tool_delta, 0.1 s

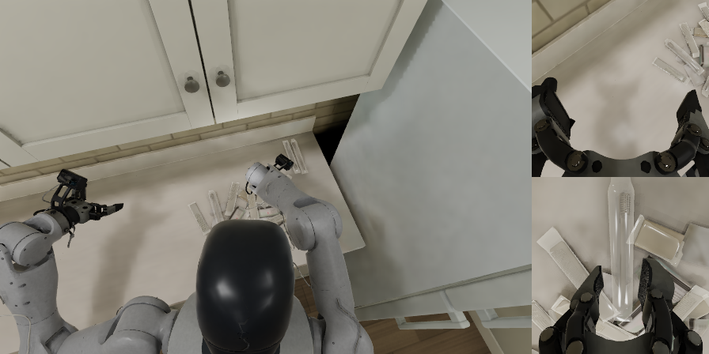R 72 1071 518, 25 91 32, 78 0 -63, 42. L -478 811 354, 32 58 75, 92 -2 -39, 121. Camera 1120, 2 88 47, 100 -2 0

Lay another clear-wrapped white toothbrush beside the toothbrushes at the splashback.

R501500508500500498495
